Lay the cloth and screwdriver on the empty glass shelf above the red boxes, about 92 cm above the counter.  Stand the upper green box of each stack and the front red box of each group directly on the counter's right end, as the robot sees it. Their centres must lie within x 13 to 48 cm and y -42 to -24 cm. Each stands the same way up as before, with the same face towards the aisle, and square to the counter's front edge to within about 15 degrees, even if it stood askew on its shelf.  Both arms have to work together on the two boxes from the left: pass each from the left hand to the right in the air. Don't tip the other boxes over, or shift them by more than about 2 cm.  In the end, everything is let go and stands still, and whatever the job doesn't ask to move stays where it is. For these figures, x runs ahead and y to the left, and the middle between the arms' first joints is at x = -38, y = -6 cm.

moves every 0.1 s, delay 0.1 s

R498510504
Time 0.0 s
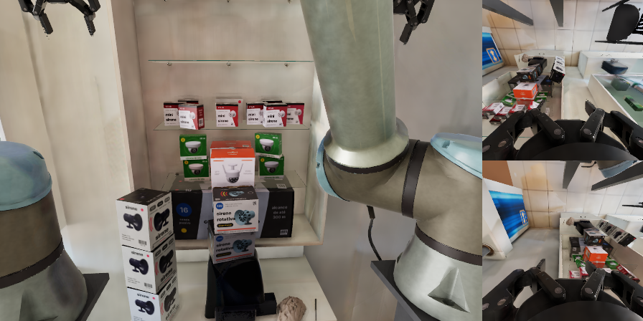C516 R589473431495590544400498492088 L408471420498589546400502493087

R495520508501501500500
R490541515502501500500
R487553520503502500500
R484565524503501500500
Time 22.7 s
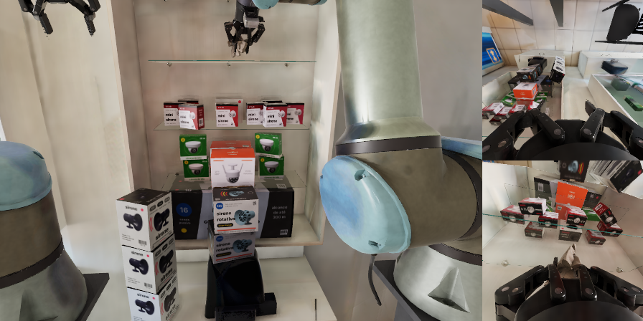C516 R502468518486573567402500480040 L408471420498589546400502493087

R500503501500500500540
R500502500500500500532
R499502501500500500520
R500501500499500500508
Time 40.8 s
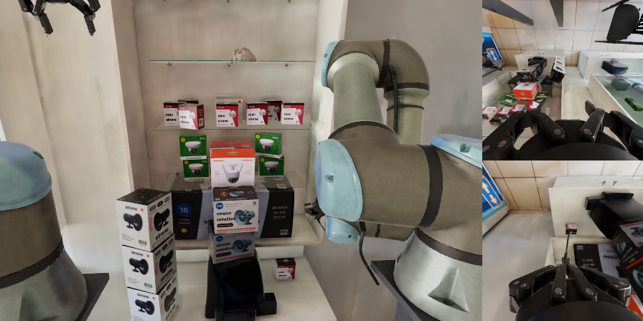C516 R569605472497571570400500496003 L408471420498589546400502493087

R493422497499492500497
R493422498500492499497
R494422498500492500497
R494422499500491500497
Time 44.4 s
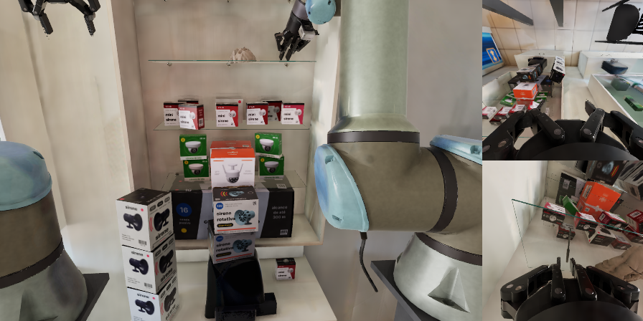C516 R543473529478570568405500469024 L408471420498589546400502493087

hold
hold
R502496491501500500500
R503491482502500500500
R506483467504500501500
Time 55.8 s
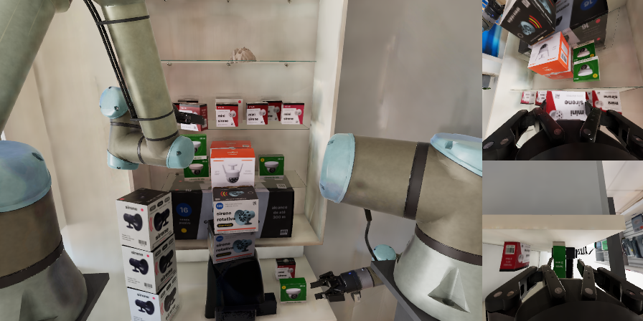C516 R574693478405531498502500400056 L465528482544526586411500545079

R515451467500504485500 L549542477
R513446470499505485500 L551545479
R505438478499506487500 L554545483
R499435485498507489500 L556544485500502500490
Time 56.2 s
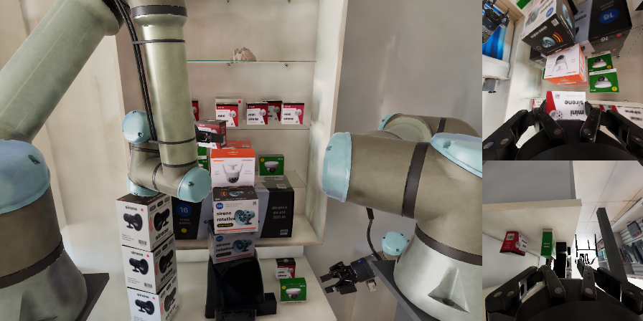C516 R579675467412548503496499400056 L482542473544526586411500545079

R492431493499509491500 L559541489500504500490
R489429497498510491500 L561540491500506500490
R487428499498510492500 L563537492500507500490
R487428499498510492500 L563536493500508500490
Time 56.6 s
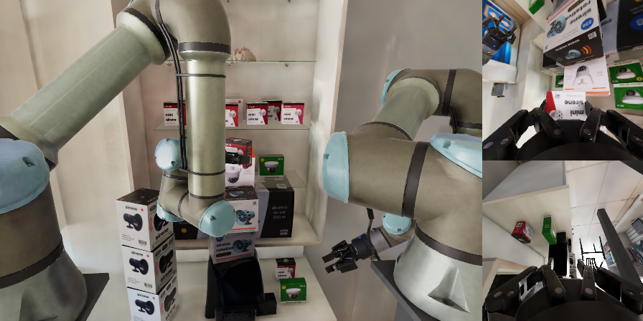C516 R577653464418557510487499401056 L500555469547526584413500549079

R487428499498510493500 L559533494500508500490
R486428499498510493500 L553531495499507500490
R486429499498509493500 L539523496499505501490
R485430498498509492500 L528516497500503501490
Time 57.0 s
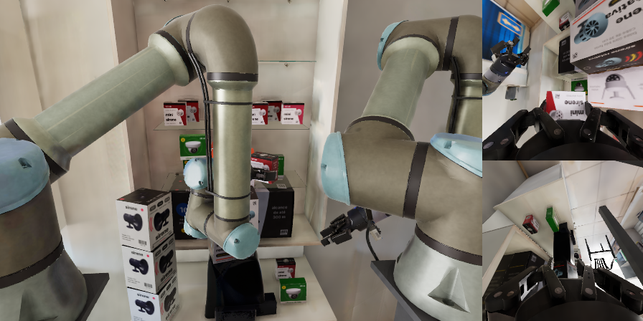C516 R572624463427566519473498404056 L524568467556526579418500557079

R482431498498509493500 L513508498
R480431498498510493500 L506505499
R476433497499509494516
R474435497498509494516
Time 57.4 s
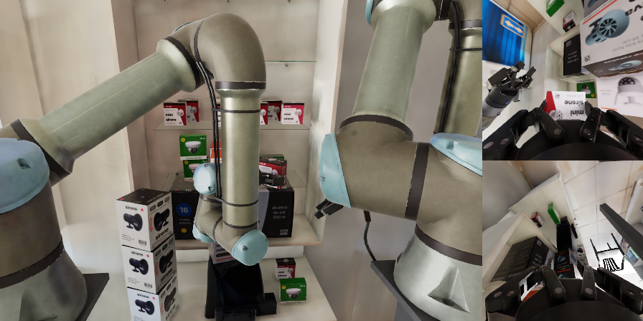C516 R565598463436573525461498408056 L529570466557526578419499559079

R469437496498509494516
R467438496498509494500
R463439495498509495500
R462440496498509496500
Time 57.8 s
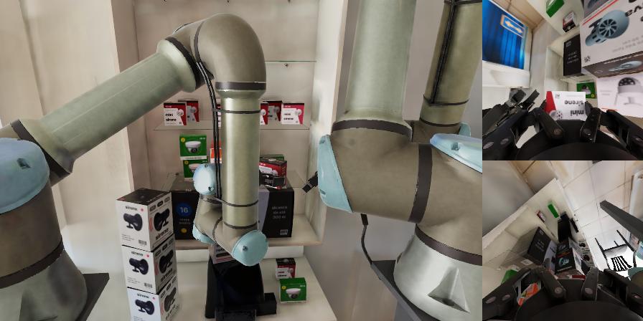C516 R554575462445578530451500413072 L528571466557526578419499559079

R461446495498508496500
R463452495498507497500
R472466496498505498500
R480476498499504499500
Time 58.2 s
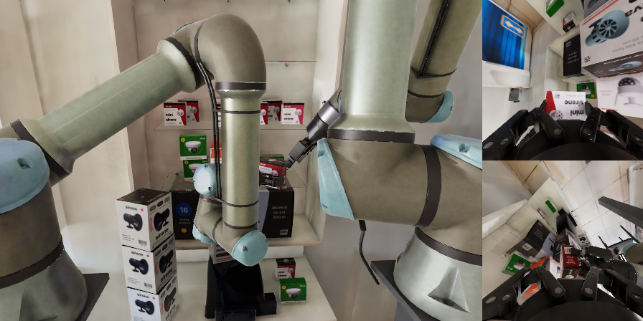C516 R540556460452581533443500418072 L529571466557526578419499559079

R491490500
R496495500
hold
hold
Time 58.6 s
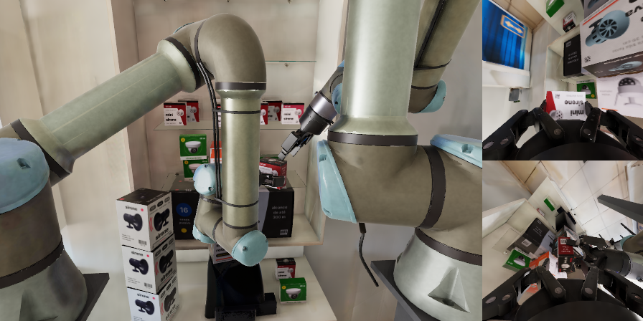C516 R537552460453581534441500419072 L529571466557526578419499559079

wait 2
R494509503
R488518505
R483525507
R484525507
R486523508
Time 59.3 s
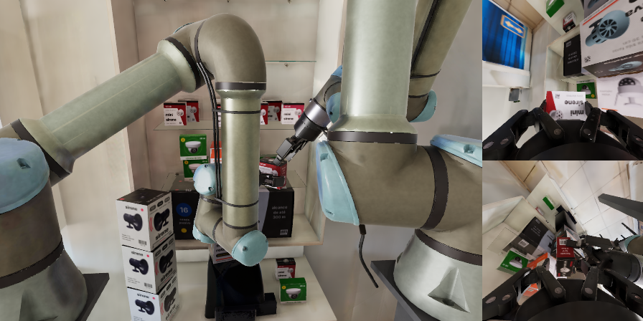C516 R533557461453581534441500419072 L529571466557526578419499559079

R488521507
R494511504500500500460
R498503501500500500460
R501498499500500500460
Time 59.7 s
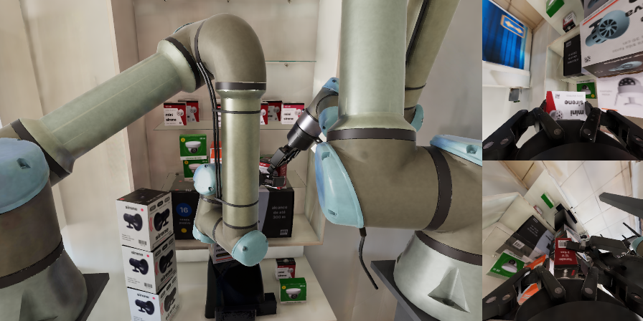C516 R529564464453581534441500419065 L529571466557526578419499559079

R500499499500500500460
R499501498500500500460
R499501499500500500460
R499501499499500500460
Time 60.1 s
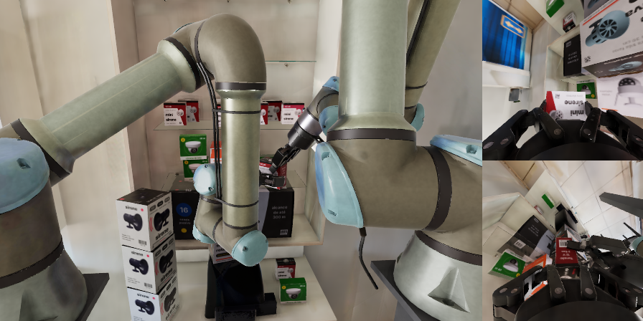C516 R529563464453581535441500420042 L529571466557526578419499559079

R499501499499500500460
hold
hold
hold
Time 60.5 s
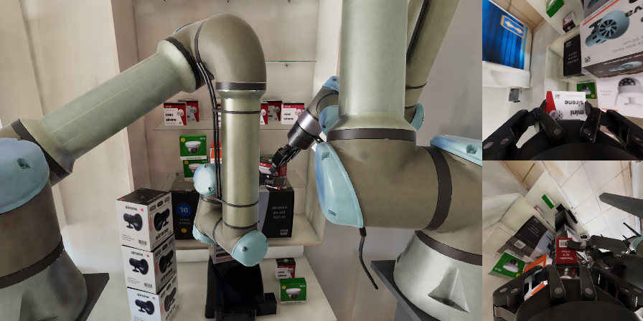C516 R529563464454582534441500420041 L529571466557526578419499559079

L500499500500500499514
L500499499500500499508
L494499491500500500508
L488500482500500500505
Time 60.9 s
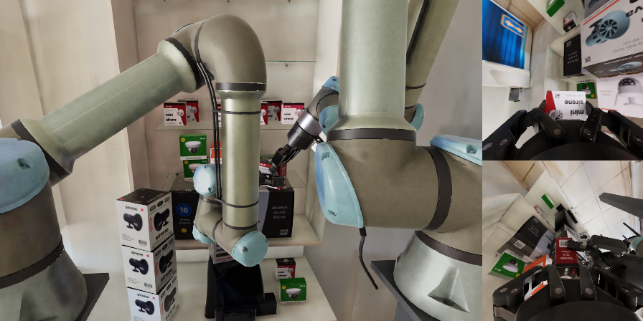C516 R529563464453582534441500420041 L529571466557526578419500559082

L480500474
L477498471
R509504500500498500490 L468491478499500501500
R519508501500497500490 L462484485498499501500
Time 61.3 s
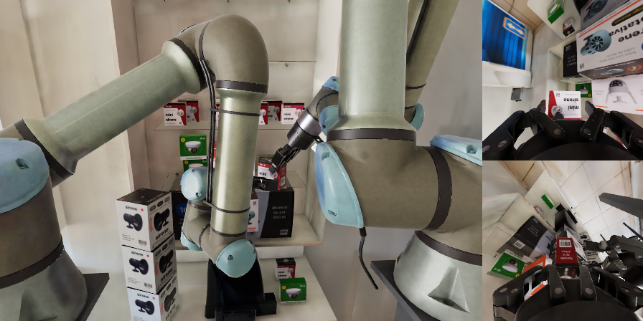C516 R529563463453582534441500419041 L521570457557526578419500559087

R537517502500494500490 L449472497498498501500
R547524502500493500490 L441466501498497501500
R554533502500491500490 L433467510499497501500
R553538503500490500490 L433474514
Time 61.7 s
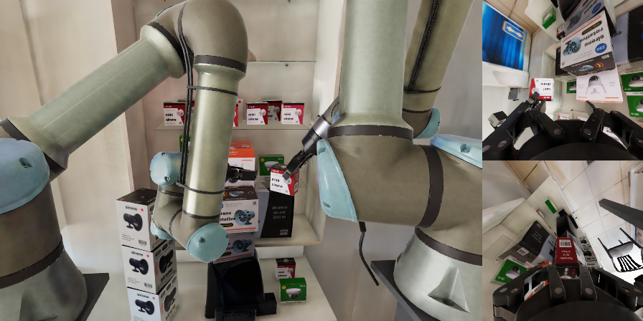C516 R542570464451582530447500415041 L503561456555529579418500557087

R549545504500489500490 L430485521499498500500
R545548504500490500490 L429490524499498500500
R538554503500490500490 L428494527500497500500
R534557502500490500490 L428494528
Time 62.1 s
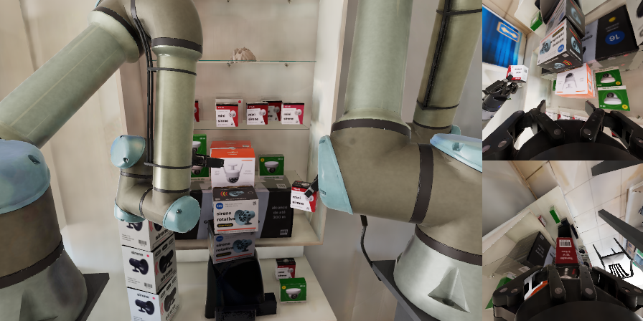C516 R558584464448582524457500410041 L481556462553530580417500555087

R527564502500489500490 L430495530500498500500
R524567502500489500490 L432495531
R520571502501489500490 L448497534
R519571502501490500490 L460500537
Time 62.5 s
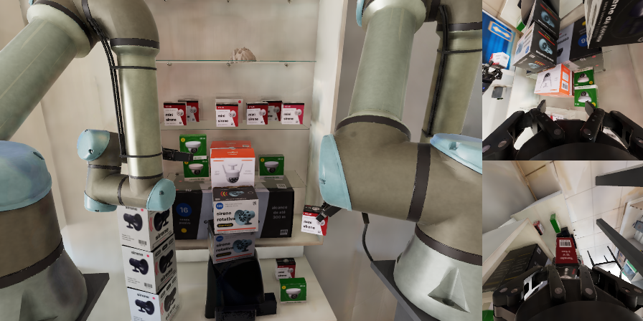C516 R569609465444581516472499404041 L453554474551530581415500553087

R518572502500490500490 L478504542
R518572502500490500490 L485508544
R518572502500489500490 L496510548500501500500
R517572502500489500490 L499511551500502500500
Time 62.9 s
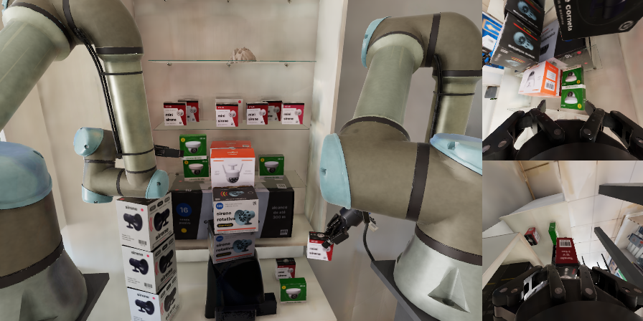C516 R575635466442581509484500401041 L445555490551530581415500553087

R518572502500489499490 L501512552
R518572501500490499490 L501512551500502500500
R515568506500490500490 L501510540
R513564512500491500490 L501507531
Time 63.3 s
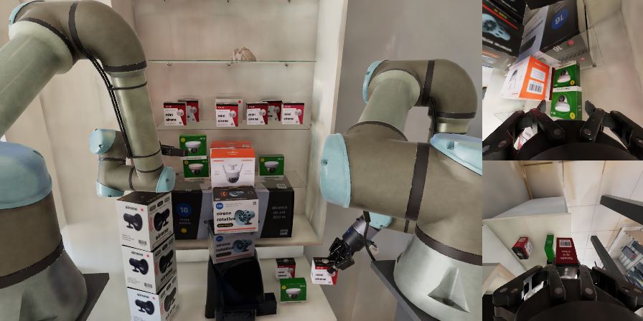C516 R581661467442582501498500400041 L446559508553529580417500555087

R506555526500493500490 L500504514
R501548536500495500490 L499502506
R493537551 L498501499
R490531558
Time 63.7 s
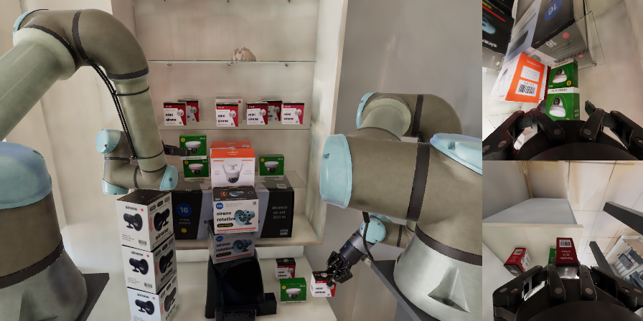C516 R584681477442582496506500400041 L446561514553530579417500556087

R488524552
R489521541
R490518522
R491516513
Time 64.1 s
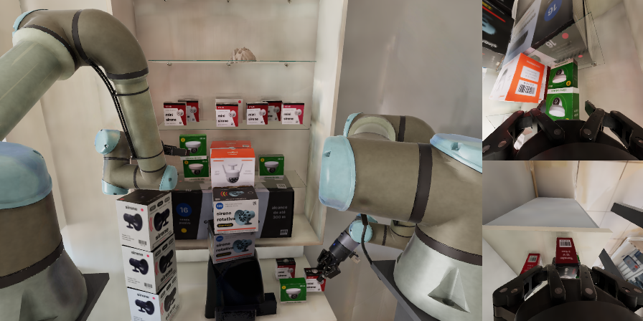C516 R580690494442581496507500400041 L446561514553530579417500556087

R494512503
R497509502
R500506500500500500521
R500503500500500500521
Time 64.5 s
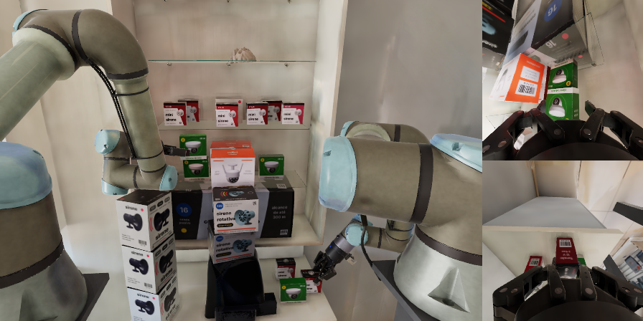C516 R578694496442581496507500400041 L446561514553530579417500556087

R500501500500500500521
R500501500500500500516
hold
hold
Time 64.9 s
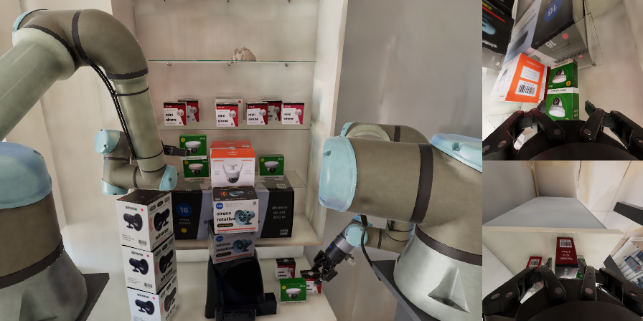C516 R578694496442581496507500400062 L446561514553530579417500556087

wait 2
R508494500 L506500508501501499500
R516487501 L511501516
R528477502 L515502520
R533471503 L514503518
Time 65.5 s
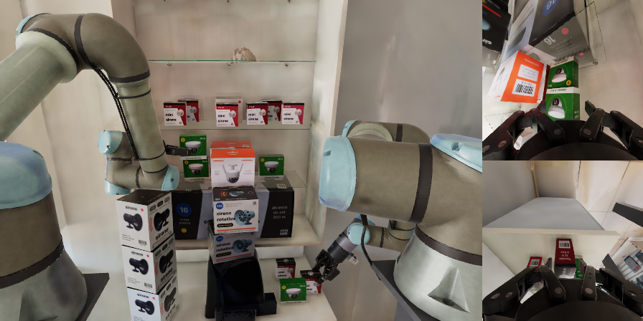C516 R581692496442581496507500400062 L448561517554528579417500556087

R530470491 L512503516
R524471480 L512503516
R513472457500500502500 L512503516
R508471444 L512503516
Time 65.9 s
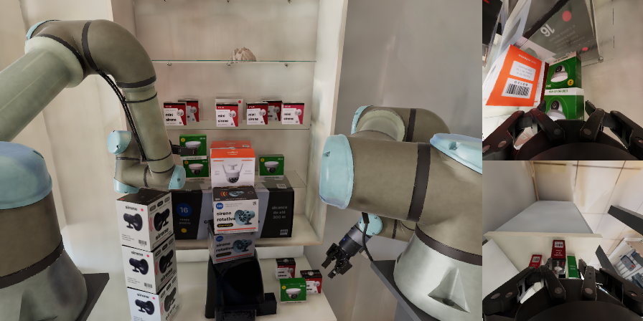C516 R590682491442581496507500400062 L452562523554528579417500556087

R502468437500500503500 L511503516
R501464443500500502500 L511503515
R496455456500500502508 L503502506501500499460
R492448466500500501508 L495500496501500499460
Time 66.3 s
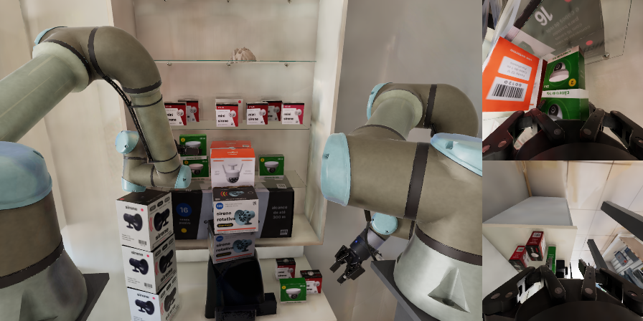C516 R590670470439579495507500400062 L456564528554528579417500556087

R488437480501500501508 L493499482501500500460
R486432486 L496500474500500500460
R483428492 L500497481500500500460
R482428492 L501495492500500500460
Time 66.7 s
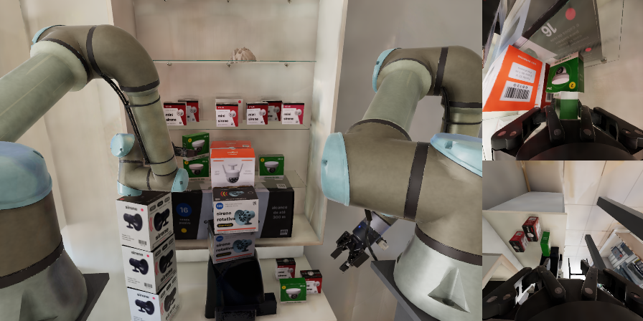C516 R587651462438578496507500400070 L454564523554528579417500556046

R482428492 L500492499500500500467
R482428491 L499489496500500500470
R481428492 L499492497500500500470
R481428492 L499495499500500500470
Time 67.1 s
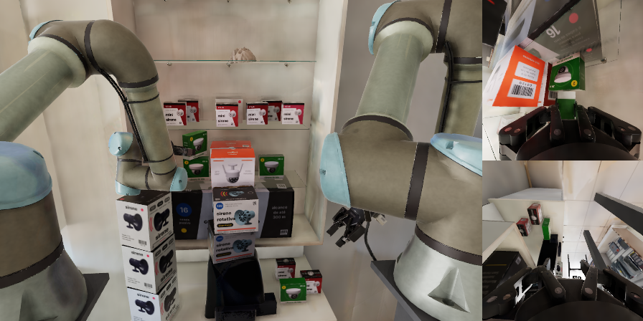C516 R579622458438578496507500400070 L453562520554528579417500556030

R481428492 L500498501
R481428491 L500498501
R481428491 L500498501
R481428491 L500498501
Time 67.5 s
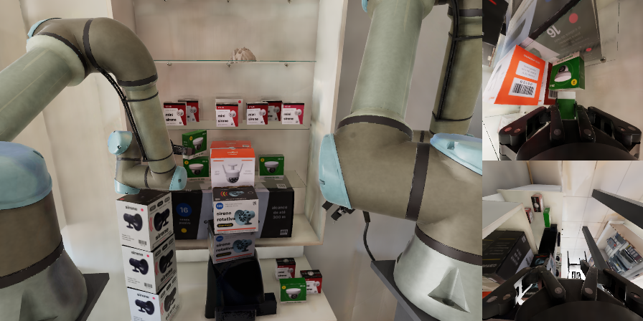C516 R572596455438578496507500400070 L453562520554528579417500556030

R480429492 L500498501
R478430492
R474432493
R472433494
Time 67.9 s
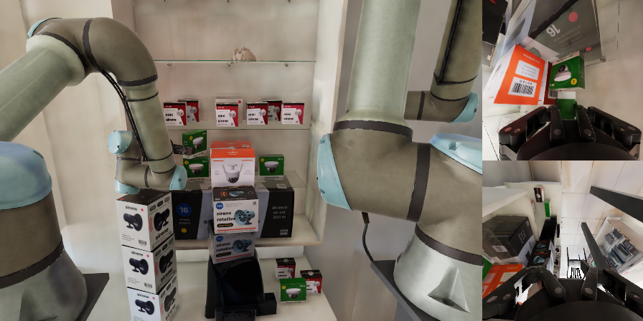C516 R564570452438578496507500400070 L453562520554528579417500556030

R471439496
R472444497
R478460498
R484471499
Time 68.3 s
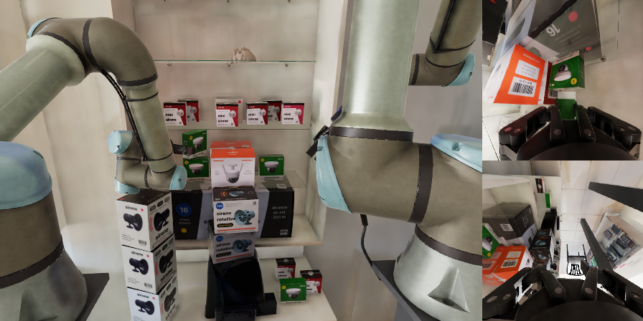C516 R555551451438578496507500400070 L453561520554528579417500556030

R492487499
R496493500
hold
hold
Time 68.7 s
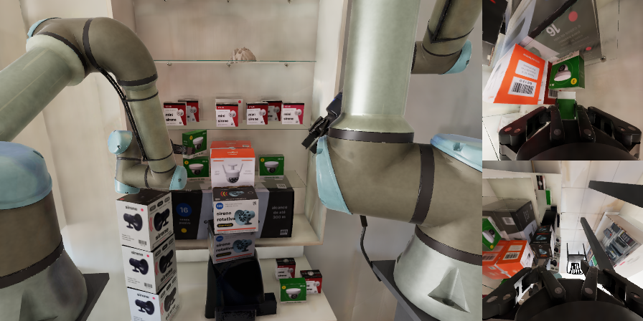C516 R551544450438578496507500400070 L453561520554528579417500556030

hold
L496499491
L491499482
L484499467
L480499459
L484499452500501500490
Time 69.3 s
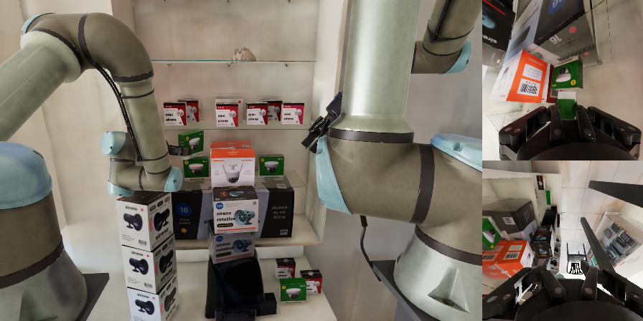C516 R551544450438578496507500400070 L449561513554528579417500556030

L490499451500503500490
L505500443500506500490
L515500436500507500490
L526500433500509500490
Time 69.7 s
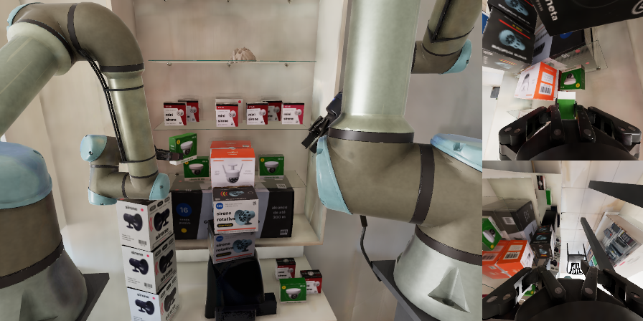C516 R551544450438578496507500400070 L447561494558528577420500560030

L530500434500510500490
L538501442500513500490
L544503449500515500490
L556505462500518500490
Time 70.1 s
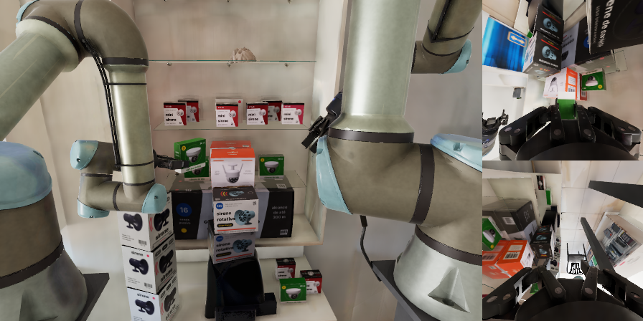C516 R551544450438578496507500400070 L458560471568528568429500570029

L563507470500520500490
L571508477500522500490
L571508480500523500490
L572509480500524500490
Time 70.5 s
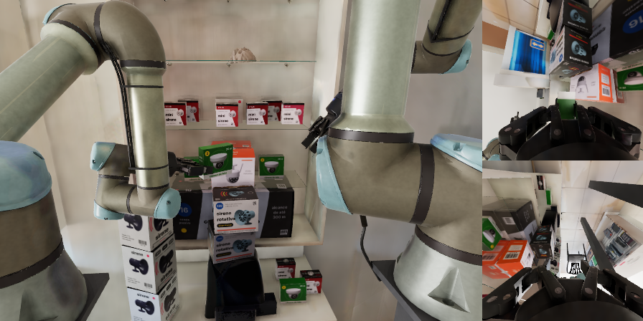C516 R551544450438578496507500400070 L481562460583527549449500586029

L572509481500524500490
L573509481500522501490
L573508483500521501490
L567508485500517500490
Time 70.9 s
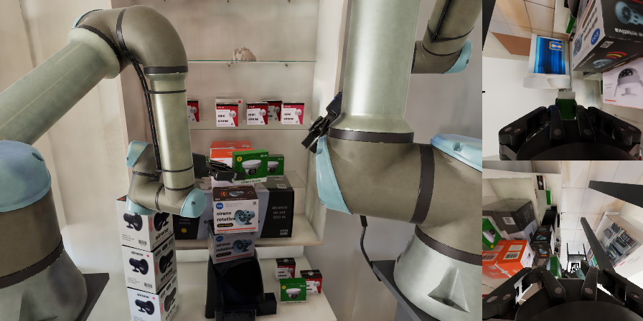C516 R551544450438578496507500400070 L507565454593527523476500597029

L561507489499514500490
L544506492499509500490
L532504495500506500490
L514504497
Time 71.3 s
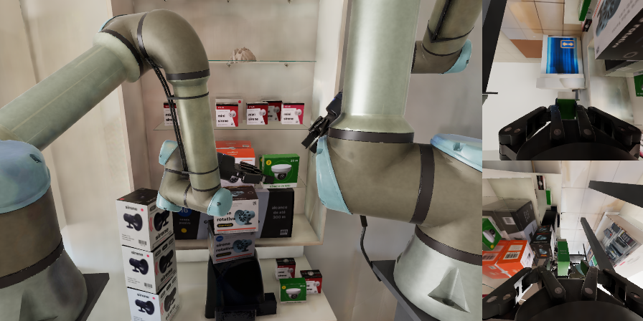C516 R551544450438578496507500400070 L526566450596528509491500600029

L507503498
L500502499
L500502499
L500502499
L500502499
hold
